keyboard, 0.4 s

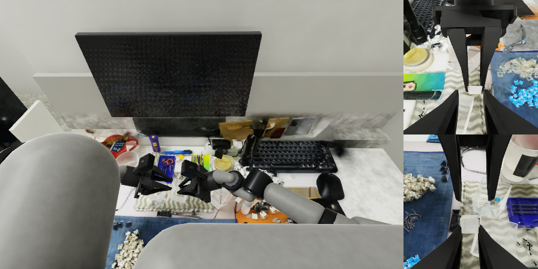R -69 591 302, -86 51 1, 1 -1 100, 16. L -107 563 306, 91 43 1, 0 2 -100, 26. Base. Camera 715, 0 74 68, 100 0 0

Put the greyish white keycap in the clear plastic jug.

R> a1 w1 x16 L> d2 f1 s2
